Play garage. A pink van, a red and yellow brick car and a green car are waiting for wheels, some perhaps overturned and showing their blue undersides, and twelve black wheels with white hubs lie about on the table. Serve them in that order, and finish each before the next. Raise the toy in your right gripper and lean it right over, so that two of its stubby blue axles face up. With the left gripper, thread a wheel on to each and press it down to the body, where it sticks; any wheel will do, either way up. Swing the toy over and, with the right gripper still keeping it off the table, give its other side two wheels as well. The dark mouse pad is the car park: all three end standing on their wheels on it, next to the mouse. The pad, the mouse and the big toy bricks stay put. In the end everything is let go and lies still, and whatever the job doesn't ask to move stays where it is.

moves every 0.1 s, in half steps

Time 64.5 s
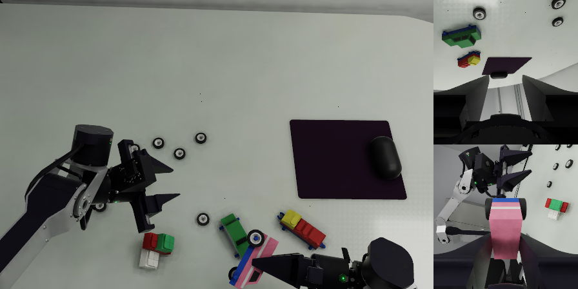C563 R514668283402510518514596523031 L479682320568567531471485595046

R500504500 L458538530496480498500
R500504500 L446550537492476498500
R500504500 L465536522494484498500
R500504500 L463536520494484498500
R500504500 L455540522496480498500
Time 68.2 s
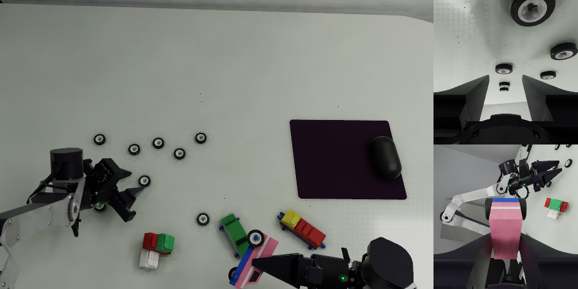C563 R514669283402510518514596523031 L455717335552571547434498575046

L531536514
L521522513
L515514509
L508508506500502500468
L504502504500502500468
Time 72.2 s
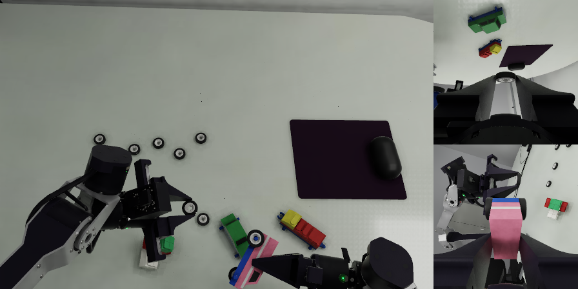C563 R514669283402510518514596523031 L487675305571566525482484597027

L523434411512528495490
L518444421512526495490
L512452427510524495490
L522462429508520496490
L532470430508518496490
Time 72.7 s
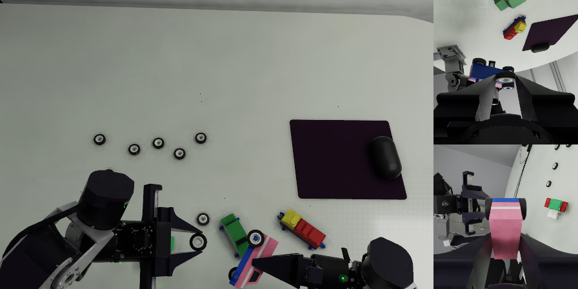C563 R514669283402510518514596523031 L492663286577563514502476597027

L537478434506516498490
L524486457504512498490
L526498471502508498490
L529508480
L531512480
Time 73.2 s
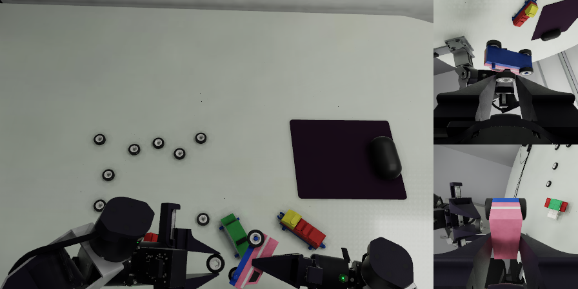C563 R514669283402510518514596523031 L499661278579560512507473596027

L525516481
L521516485
L517514487
L516514491
L514514491
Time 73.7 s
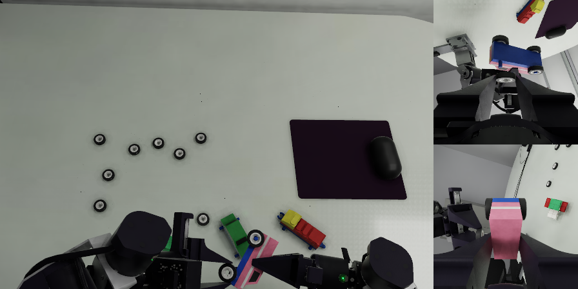C563 R514669283402510518514596523031 L503662275579560511508473596027

L514514491
L514512491
L510510495
L504508498
L502508500
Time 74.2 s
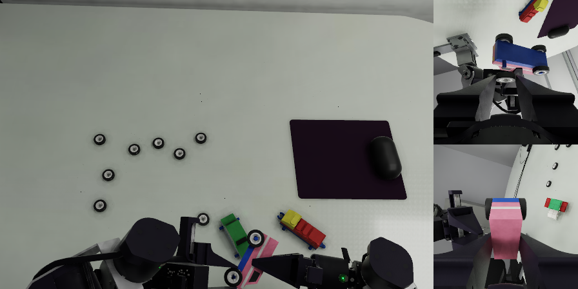C563 R514669283402510518514596523031 L505663274579560510508473596027

L500508502
L500506502
L500506502
L500506500
L500506500
L500506502
L500506502
L500506502
L500506502
L500506502
L502506500
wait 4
L500504500
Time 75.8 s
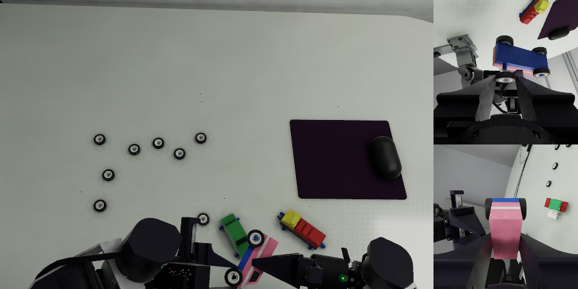C563 R514669283402510518514596523031 L505664274579561510508473596027

L502508500
L502516502
L502522504
L498526506
L494526506
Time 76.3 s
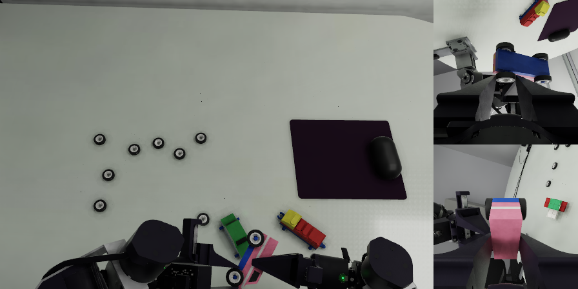C563 R514669283402510518514596522031 L506667275579560510507474596027

L492524506
L492520506
L492514504
L492512504
R500496498 L496500500
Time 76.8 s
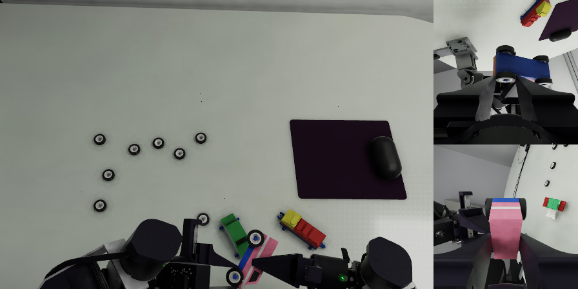C563 R514670283402511519515597521031 L506669275580559510508474596027

L500490498
L500492498
hold
hold
hold
hold
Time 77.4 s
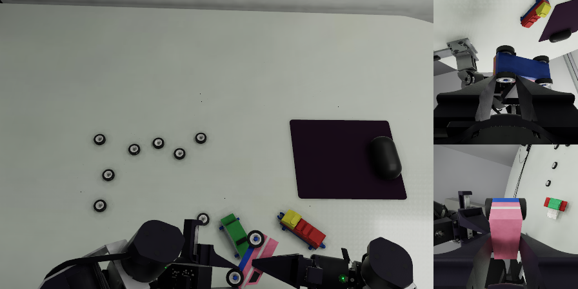C563 R514669283402510518514596522031 L506668275579560510508474596027

hold
hold
hold
L496506502
L496512504
L496508504500498498514
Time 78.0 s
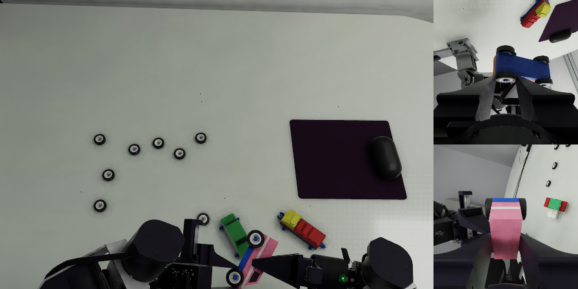C563 R514669283402510518514596522031 L506668275579561510508474596027

L496506504500498498513
L496506502500500500510
hold
L504494500
L504494500
L504494498
L478482509502502500500
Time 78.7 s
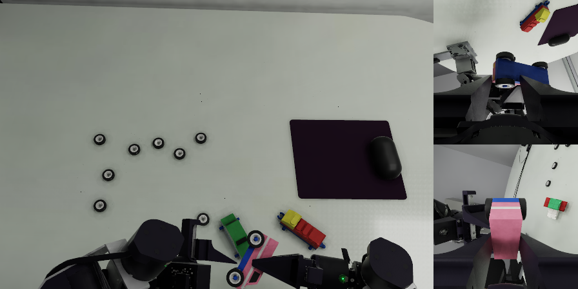C563 R514669283402510518514596522031 L504671275577563510508475596039

L453470521502502502500
L455464524
R501498518488506501490 L452466535506498494500
R502498536478512499490 L442478537504502496500
R502498542476514499490 L440484541
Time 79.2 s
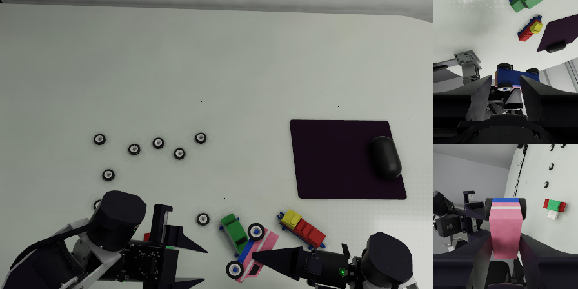C563 R514669286403512521515598514031 L492668280575565508512475596039

R502500544476516499490 L438478541502494494500
R502500546476516497490 L434474538501492490500
R504500544476516497490 L436472533503492488500
R507500550472518499490 L461478526504492492500
R509500556468520500490 L487486517504494496500
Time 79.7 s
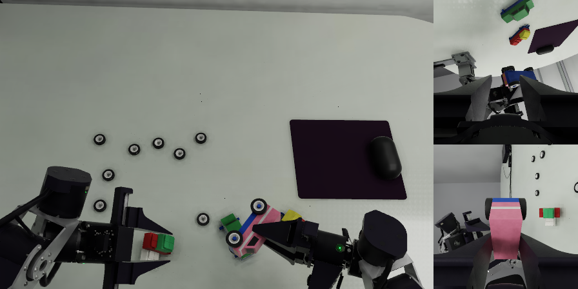C563 R516669297407518531516598489031 L479665286577563510507476597039

R511502561466524500490 L500488506504500496500
R511502563466524500490 L502492502
R513504561468524502490 L504492502
R515504561468524502490 L504492502504502496500
R517508559466526502490 L504492502504502496500
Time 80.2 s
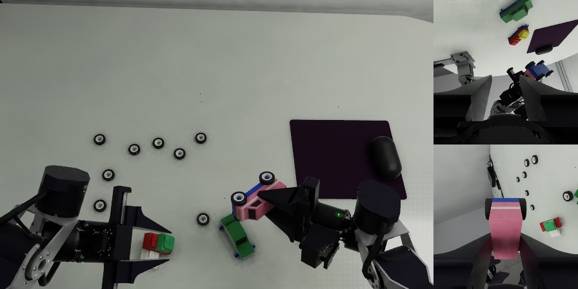C563 R519670311414528542509590458031 L479665286577563510507476597039

R519506559466526502490 L504492502
R521506557468526502490 L504492502
R521508557468526502490 L504492502
R523510555470526504490 L504492502
R525510553470526504490 L504492502
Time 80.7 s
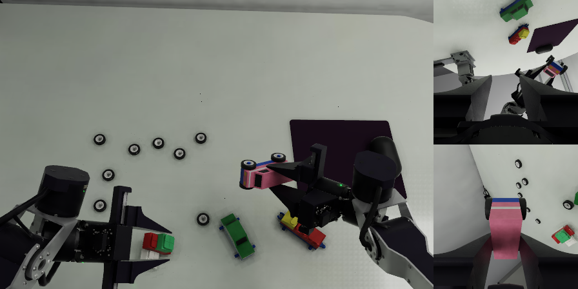C563 R524673324423539551495575434031 L479665286578562510507476597039

R527512553470528502490 L502494502
R529512551470528502490 L502496502
R529512549470528504490
R531512548470530504490
R532514546472530503490
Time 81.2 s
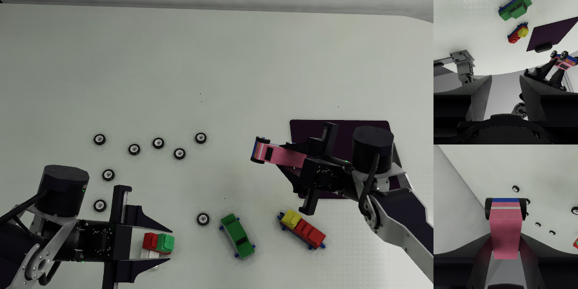C563 R531676335435551556475555420031 L479665287578561510507475597039

R534514546472530503490
R536516544472530503490
R536516542474530503490
R538516540474532503490
R540518538474532503490
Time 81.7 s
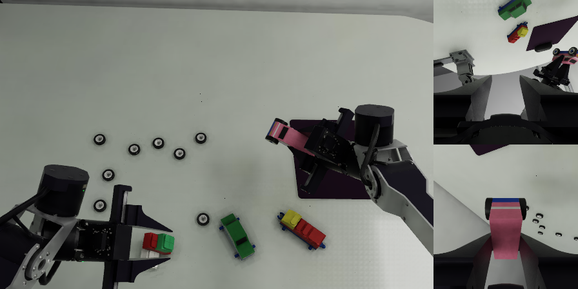C563 R540680345448563558452535420031 L479664287578561510507475597039

R542518536474532503490
R542518534474532503490
R542518532476534503490
R544518532476534503490
R546518528476534501490
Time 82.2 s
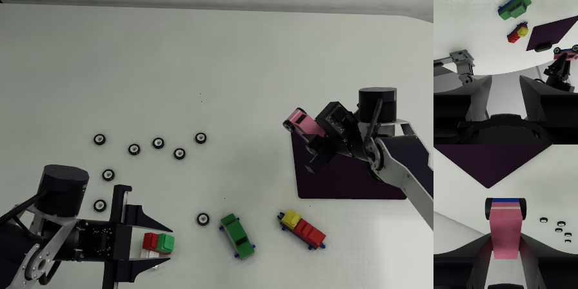C563 R550685352462574556429516432031 L479664287578561510507475597039

R548520528478534501490
R545518524478534501490
R547520522478534501490
R549518519480536501490
R551520517480536501490
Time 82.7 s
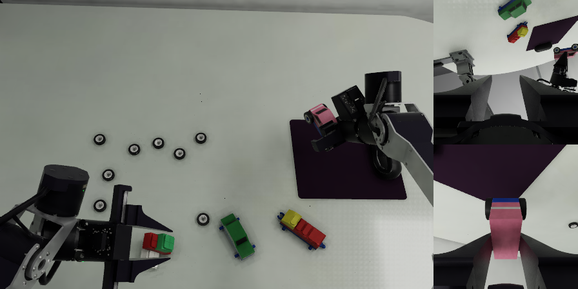C563 R561690357477583551411504454031 L479664287578561510507475597039

R551520515480536501490
R551520513480536499490
R551524511480536499490
R551526509480536499490
R552538507482538497490
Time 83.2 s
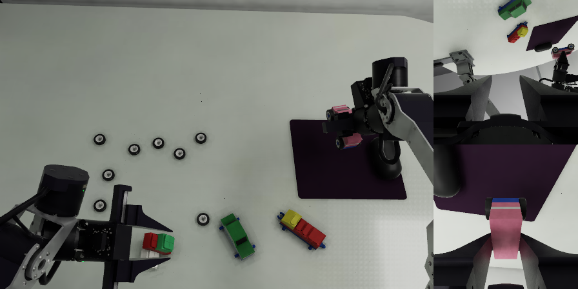C563 R572694359490590543402498481031 L479664287578561510507475597039

R550544505484536497490
R532534500488522497490
R518534497492508498490
R508534498
R506540496498504498490
